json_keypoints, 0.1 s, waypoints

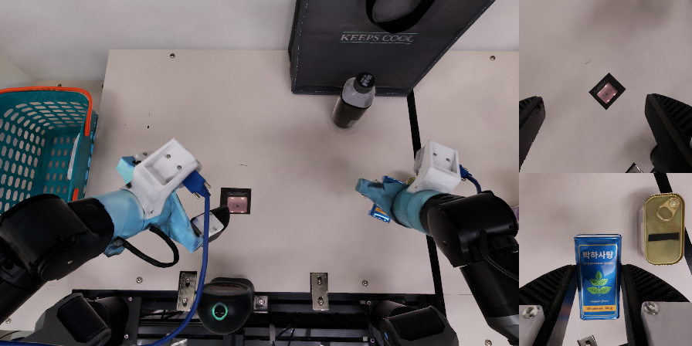R 224 -257 279, 31 -3 -95, -37 -92 -9, 39. L 223 79 346, 38 -39 -84, -72 -70 0, 92. Camera 111 -27 840, 28 1 -96, 1 -100 -1
{"right": {"points": [187.3, -252.6, 393.0, 235.0, -229.2, 281.4, 212.8, -284.0, 276.2]}, "left": {"points": [177.2, 125.5, 447.1, 182.7, 39.6, 346.5, 262.8, 117.7, 346.5]}}

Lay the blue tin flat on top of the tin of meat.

{"right": {"points": [208.1, -309.4, 385.6, 238.3, -307.1, 269.0, 231.2, -325.8, 268.5]}, "left": {"points": [177.5, 124.9, 446.9, 183.4, 39.5, 345.6, 264.0, 118.4, 346.6]}}
